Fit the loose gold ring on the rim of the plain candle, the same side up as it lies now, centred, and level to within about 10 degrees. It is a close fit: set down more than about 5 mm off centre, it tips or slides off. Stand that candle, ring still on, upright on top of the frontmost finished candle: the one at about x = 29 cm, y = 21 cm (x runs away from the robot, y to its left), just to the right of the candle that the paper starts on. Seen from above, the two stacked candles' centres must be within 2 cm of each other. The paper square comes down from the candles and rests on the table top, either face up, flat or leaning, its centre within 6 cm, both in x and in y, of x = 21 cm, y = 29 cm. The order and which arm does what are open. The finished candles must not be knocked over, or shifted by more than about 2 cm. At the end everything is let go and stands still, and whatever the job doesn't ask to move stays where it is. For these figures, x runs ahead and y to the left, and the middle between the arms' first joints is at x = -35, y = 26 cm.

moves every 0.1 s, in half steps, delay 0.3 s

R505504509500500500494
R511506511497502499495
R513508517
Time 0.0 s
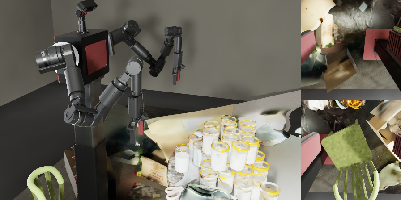C520 R483676605500600500464500407088e432644597 L547676821497600499468498405087e521648860

R513510517e498492488
R511508511e495486481
R510506509497500499494
R513508512497502497494
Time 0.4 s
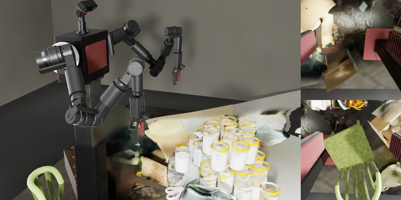C520 R485678610500600501464501407082e432645599 L547676821497600499468498405087e521648860

R514508514497502499495
R512508515e503488490
R514508514497502499500e501486485
R511508511
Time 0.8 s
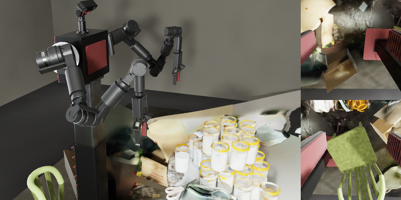C520 R488680614502600500465501406075e432644598 L547676821497600499468498405087e521648860

R513508512
R513508512497502499500
R513508512497502497494
R513510512497502497494e502490493
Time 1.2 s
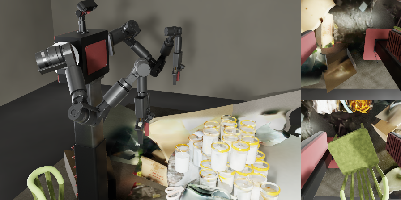C520 R491682618502600500465501406075e433643598 L547676821497600499468498405087e521648860

R514510514497502499495e505488492
R511508513
R513508512
R513510512497502499500
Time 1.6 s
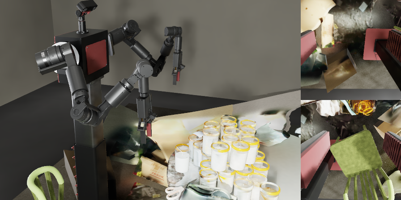C520 R494684623504600500465502406068e434643600 L547676821497600499468498405087e521648860

R514510514
R513508512497504499500
R512508510497504497494
R513510512495502498494e506494500
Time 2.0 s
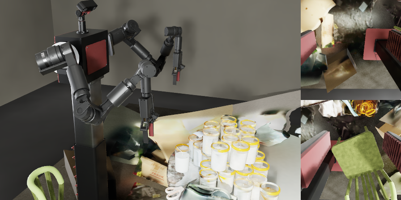C520 R497686628505600500465501406068e436643601 L547676821497600499468498405087e521648860

R513510512496502500495e509492501
R515508511
R516508513
R513510512497502499500
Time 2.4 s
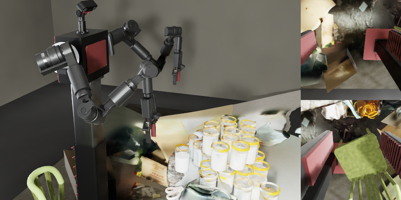C520 R500688632506600499465501406062e438643604 L547676821497600499468498405087e521648860

R513510512
R512508510
R515508511497502497494
R515510511497502497494
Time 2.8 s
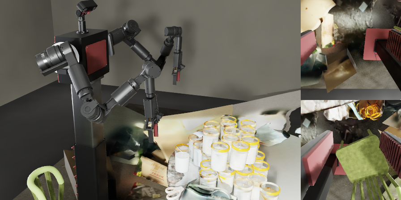C520 R503690637507600498465501406061e440643607 L547676821497600499468498405087e521648860

R513510512
R513510512
R513510512497502499500
R516510513
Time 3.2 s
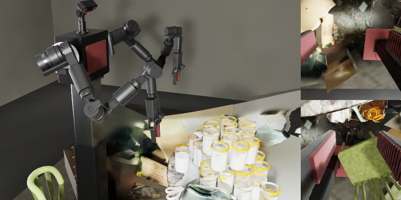C520 R506692641508600498465501406055e441644610 L547676821497600499468498405087e521648860

R516510513497502497500
R514508509
R512510510497504499494
R515510511497504499494
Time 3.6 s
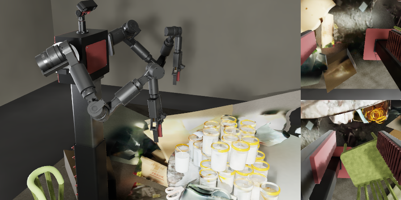C520 R510694646509600497466501406055e443644613 L547676821497600499468498405087e521648860

R515510511e507496506
R515510511
R515510511497502499500
R515510511
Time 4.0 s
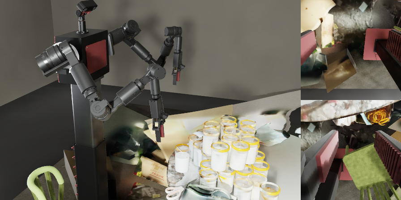C520 R513696651510599497465501406048e444645617 L547676821497600499468498405087e521648860

R515510511497502497500
R514508509
R514510509497502499495
R514510509497502499495
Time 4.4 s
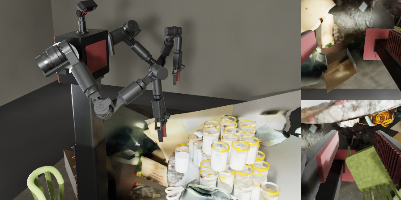C520 R516698655511599497465501406048e446644620 L547676821497600499468498405087e521648860

R515512511
R516512509
R516512509497502499500
R514510509
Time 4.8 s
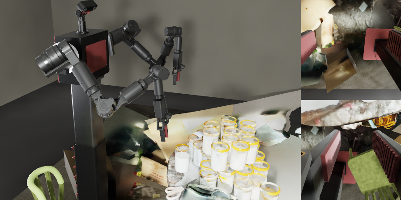C520 R519700660512599496465501406043e448644623 L547676821497600499468498405087e521648860

R515510511497504497500
R514510509
R514512509497502499496
R516512507
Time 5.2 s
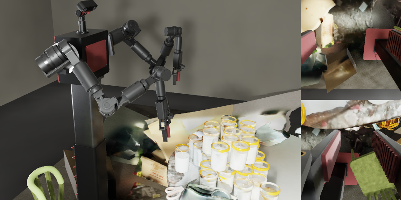C520 R522703664513599496465501406043e449644627 L547676821497600499468498405087e521648860

R516512509
R516514509497502499500
R516512509
R516512509
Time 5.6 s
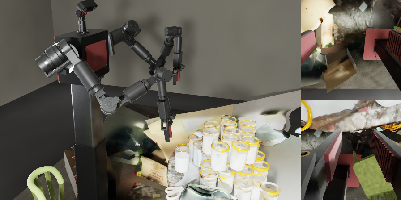C520 R525705669514599496465501406039e450644631 L547676821497600499468498405087e521648860

R516512509497502497500
R516512507
R516514507
R516514507
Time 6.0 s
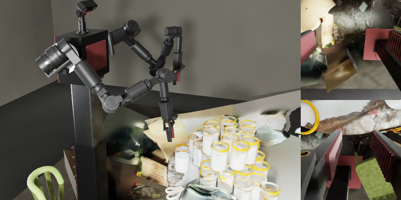C520 R528708673515599496465501406039e452643635 L547676821497600499468498405087e521648860

R516514509
R516512507
R518512508497502499500
R517514506
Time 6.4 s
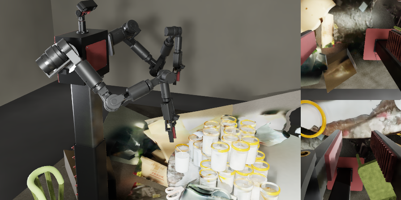C520 R531710677516599495465501406039e453642639 L547676821497600499468498405087e521648860

R516514509497504497500
R516514507
R516514507499502498494
R517514504497502499494
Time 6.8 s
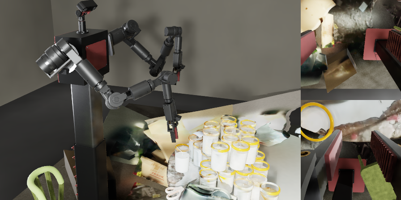C520 R534713682517598495465501406039e454641643 L547676821497600499468498405087e521648860

R516514502497502499495
R514512503
R513510501
R511510500
